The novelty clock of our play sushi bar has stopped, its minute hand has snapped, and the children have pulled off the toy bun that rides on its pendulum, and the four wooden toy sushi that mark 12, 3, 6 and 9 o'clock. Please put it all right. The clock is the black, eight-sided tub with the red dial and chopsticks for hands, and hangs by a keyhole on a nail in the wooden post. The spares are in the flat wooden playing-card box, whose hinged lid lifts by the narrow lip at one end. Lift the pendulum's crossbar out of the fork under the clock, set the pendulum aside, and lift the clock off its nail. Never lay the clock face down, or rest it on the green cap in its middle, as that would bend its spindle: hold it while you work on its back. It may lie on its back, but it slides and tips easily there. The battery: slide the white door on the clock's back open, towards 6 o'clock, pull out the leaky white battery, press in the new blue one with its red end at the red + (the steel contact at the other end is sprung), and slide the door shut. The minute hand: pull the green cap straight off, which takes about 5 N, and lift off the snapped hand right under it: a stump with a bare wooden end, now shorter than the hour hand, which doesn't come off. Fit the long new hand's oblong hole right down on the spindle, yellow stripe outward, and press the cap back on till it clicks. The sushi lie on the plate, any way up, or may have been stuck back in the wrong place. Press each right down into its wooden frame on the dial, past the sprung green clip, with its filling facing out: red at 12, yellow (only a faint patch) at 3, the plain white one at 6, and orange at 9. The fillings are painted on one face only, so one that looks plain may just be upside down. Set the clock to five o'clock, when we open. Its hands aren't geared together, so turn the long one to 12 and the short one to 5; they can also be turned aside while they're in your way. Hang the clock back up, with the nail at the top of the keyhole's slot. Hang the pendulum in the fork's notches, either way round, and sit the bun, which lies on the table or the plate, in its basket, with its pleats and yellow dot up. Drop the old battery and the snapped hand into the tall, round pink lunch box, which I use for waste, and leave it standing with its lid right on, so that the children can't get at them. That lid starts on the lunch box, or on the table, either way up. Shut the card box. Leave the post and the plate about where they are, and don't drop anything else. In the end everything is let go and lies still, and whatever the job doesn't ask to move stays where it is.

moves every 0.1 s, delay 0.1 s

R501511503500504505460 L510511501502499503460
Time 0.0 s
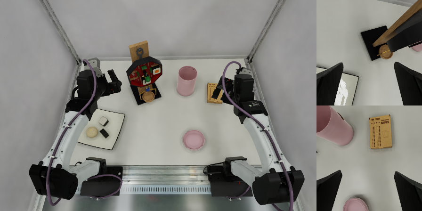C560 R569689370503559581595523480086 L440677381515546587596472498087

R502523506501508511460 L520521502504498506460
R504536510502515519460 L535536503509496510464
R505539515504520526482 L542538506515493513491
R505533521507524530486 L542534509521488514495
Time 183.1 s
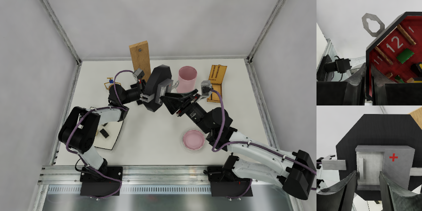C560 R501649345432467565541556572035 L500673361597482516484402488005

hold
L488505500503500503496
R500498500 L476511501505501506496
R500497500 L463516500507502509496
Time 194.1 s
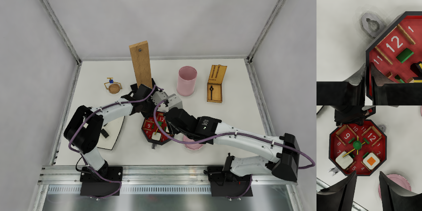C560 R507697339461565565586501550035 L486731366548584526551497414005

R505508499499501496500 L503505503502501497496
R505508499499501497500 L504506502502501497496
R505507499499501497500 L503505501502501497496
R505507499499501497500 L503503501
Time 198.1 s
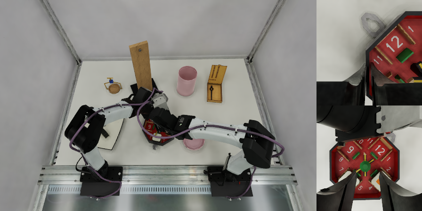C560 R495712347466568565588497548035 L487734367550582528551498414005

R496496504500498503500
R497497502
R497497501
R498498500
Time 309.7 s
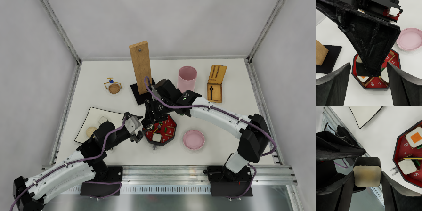C560 R480694337427568506562563547041 L481691336581517556554517418069

L499501498
L498500498
L498498499
L497497499
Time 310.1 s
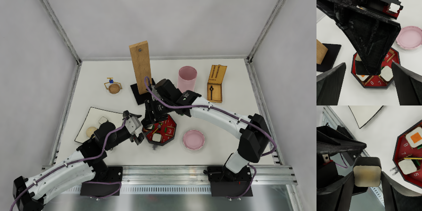C560 R480694337427568506562563547041 L480691336581518556554517417077

L498497498
L498497498
L498497498
L491495494
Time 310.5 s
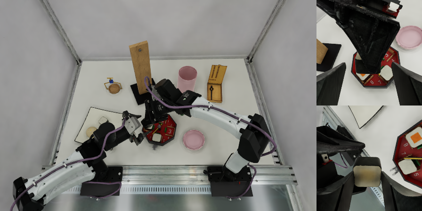C560 R480694337427568506562563547041 L480691335581518556554517417077

L485493490
L481487487497497499500
L480483488492493500500
L480478495484485501500
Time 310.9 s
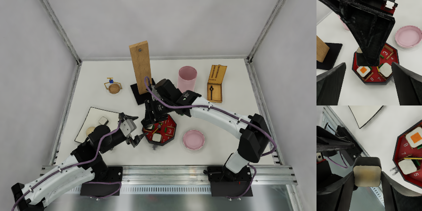C560 R480694337427568506562563547041 L476688333581516557554517418077

L479475502477477502500
R509508500502497498490 L474480508473471503500
R519516500504493495490 L469487513471466504500
R536528499509487489490 L462495513472463504500
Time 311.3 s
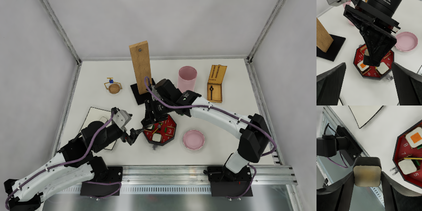C560 R481694337427568506561562549041 L472675332569527567569502427077

R551539496512481484490 L459497512473461503500
R558542495514476480490 L456500510476460502500
R557536495516473480490 L454502510478460502500
R550528498518471480490 L451508509480459502500
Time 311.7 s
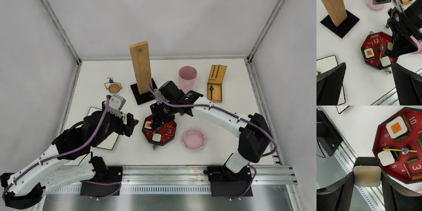C560 R493704338437578502560547565041 L463672336545545577588490454077

R546527501519470479490 L447509509482457502500
R540526504519470477490 L445513507485456503500
R534525508518471476490 L445515506487456503500
R523527512518471476490 L443520505491456504500
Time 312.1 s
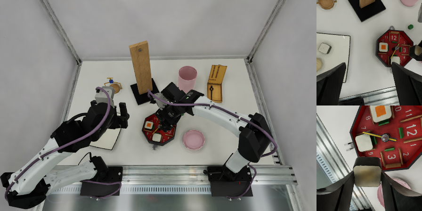C560 R503710339452588502546524586041 L451675340514559579599487492077

R513528515518472476490 L441523505493456505500
R507532509513478482490 L440529503497456506500
R506536505509485487490 L438536502499456508500
R507527503505492492490 L438551500500457511500
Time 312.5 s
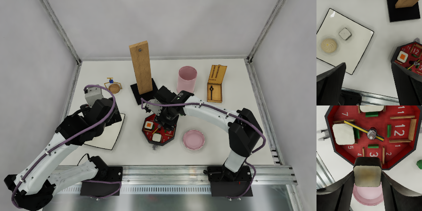C560 R504717343466594504530507595041 L438681342485564575596490527077

R507519502503495495490 L438556499502459512500
R506512499502497497490 L442560498506463513500
R505509498501497498490 L448558499510466512500
R505509496500498498490 L457558500513471512500
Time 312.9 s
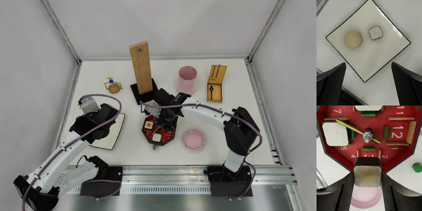C560 R505721344469595506526502596041 L422700341452563561580503560077

R506508495500498497490 L463558502515474511500
R506508495500498497490 L473551504514481509500
R506508495499498497490 L481545505513485508500
R506508495499498497490 L489522507512490505500
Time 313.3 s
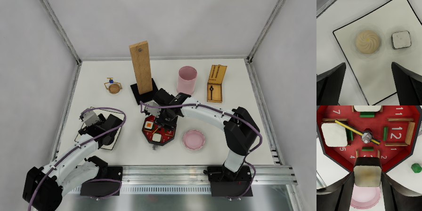C560 R504721344469595507526502597041 L413723339434555551565507576077

R506508494499498497490 L491507507511493504500
R506508494499499497490 L492496505509495503500
R506508494499499497490 L491496501506496504500
R506508494499499497490 L489497497504496505500
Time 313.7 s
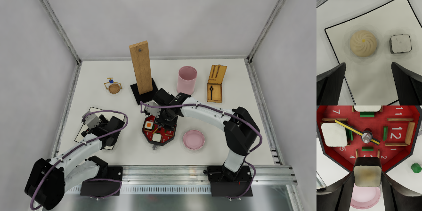C560 R504721344469595507526501597041 L413725342433552553563500578077

R506508494499499497490 L489498495502496506500
R506508494499499497490 L488498494502496506500
R505508495 L488498494501497506500
R504505496 L488499494500497506500
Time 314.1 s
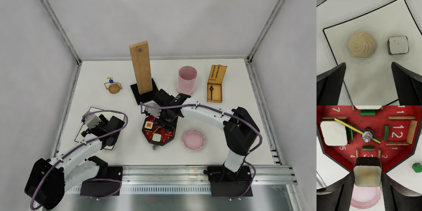C560 R505722344470595506526502597041 L413725342433552553562499579077

R502502499 L489499494500497506500
L489499494500497506500
L488499493500497506500
L488499494500497507500
R501505500 L488499494500497507500
R502509501 L488499494500497507500
R502511501 L488499493500497506500
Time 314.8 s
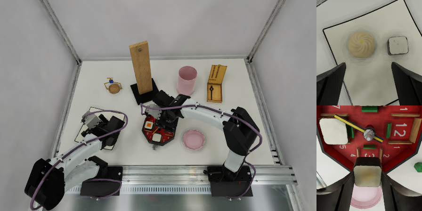C560 R506724343471596506525502597041 L413725342433551554562498579077

R501510502 L489499493500497506500
R500510504 L490500494500497506500
R500510504 L491499495500498505500
R500511504 L491500494499498505500
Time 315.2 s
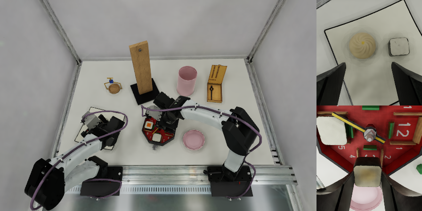C560 R506726343471596506525502597041 L413725342432550553561499579077

R501508504 L491500494499498505500
R500505504 L491500494499498505500
R500502503 L491500494499498505500
R500502503 L492500494499498505500
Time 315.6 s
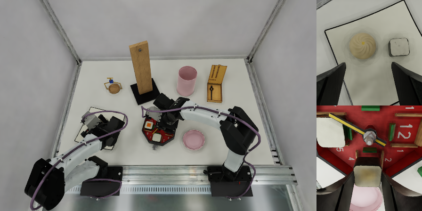C560 R506728343471596506524501597041 L413725342432550553561499579077

R501502502 L492500494499498505500
R501502502 L493500495499498504500
R502502502 L493500495498499504500
R502502502 L494501495498499504500
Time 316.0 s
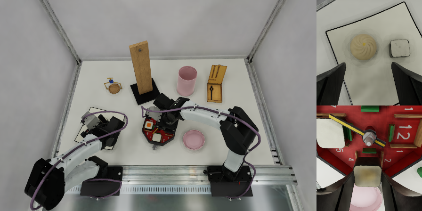C560 R506728343471596506524501597041 L412725342431549553561498580077

R502502502 L494501495498499504500
R501502502 L494501495498499503500
R501502502 L494501495498499503500
R501502502 L494501495498499503500
R501502501 L494501495498499503500
R501502501 L494501495498499503500
R501502501 L494501495498499503500
R501502501 L494500495498499503500
R501502501 L494500495498499503500
R501501501 L494500496498499503500
L495500496498499503500
L495500496498499503500
L495500496498499503500
R501501501 L495500496498499503500
L495500496498499503500
L495500496498499503500
L495500496498499503500
L496500496499500503500
L497500497
L498501498
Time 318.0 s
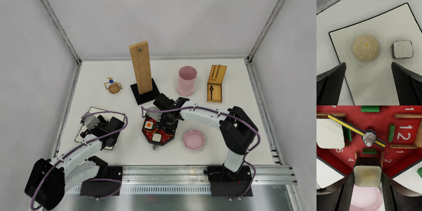C560 R506729343471596506524501597041 L411725341429548552560501580077

hold
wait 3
R500502501
R500505501
R500505501
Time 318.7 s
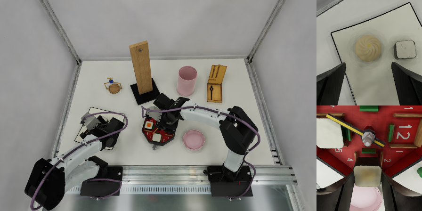C560 R506729343471596506524501597041 L410725340429547552560502580077

R500504500
hold
hold
hold
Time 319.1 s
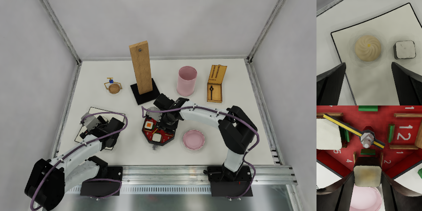C560 R506730344472596506524501597041 L410725340429547552560501580077

hold
R500503500
R500507500500500499490
R500511500
R500512500
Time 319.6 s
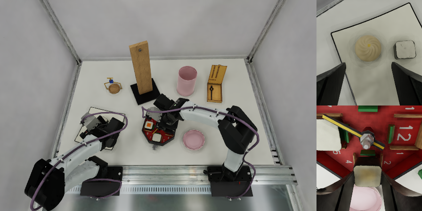C560 R506731344472596506524501597041 L410725340429547552560502580077

R499510500
R498508501
R498511500
R498510500
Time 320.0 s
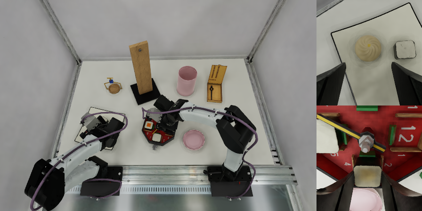C560 R507733344472596506525501597041 L410725340429547552560502580077

R498510500
R498508500
R498509500
R498510500
